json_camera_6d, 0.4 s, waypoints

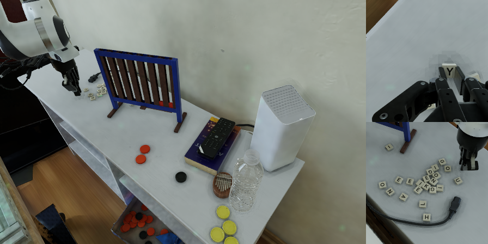R -430 -124 941, 6 72 69, -12 -69 72, 18. Camera 563, -5 -72 -69
{"arm": {"position": [-0.430, -0.124, 0.941], "rotation": [-0.992, 0.122, -0.043, -0.115, -0.687, 0.718], "gripper": 0.018}}

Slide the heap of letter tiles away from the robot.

{"arm": {"position": [-0.446, -0.120, 0.949], "rotation": [-0.993, 0.112, -0.043, -0.108, -0.679, 0.726], "gripper": 0.000}}
